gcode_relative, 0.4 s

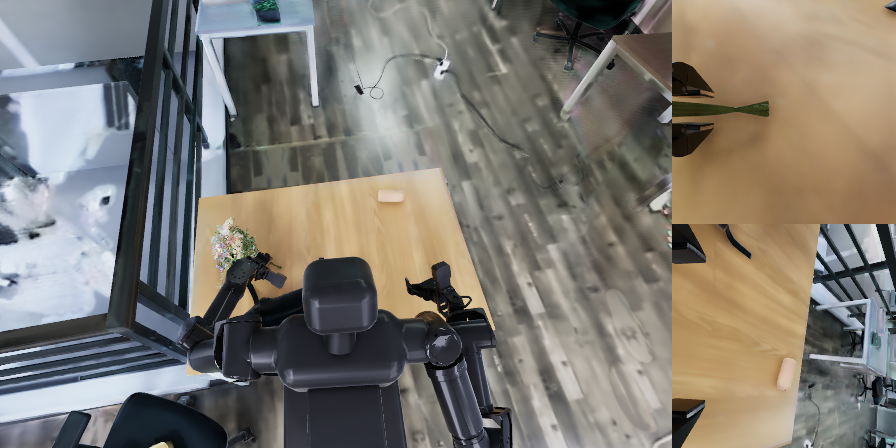R 278 -289 292, 79 28 -55, 32 -95 -2, 107. L 468 283 28, 51 -13 -85, -68 54 -49, 22. Camera -156 6 1469, 48 -2 -88, -6 -100 -1

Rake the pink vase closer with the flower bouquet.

T1 G91 G1 X12.6 Y17.9 Z-7.0 A0.4 B-0.3 C1.8 S107.4
T2 G91 G1 X-0.4 Y-0.7 Z-0.2 A0.0 B0.1 C-0.1 S0.0
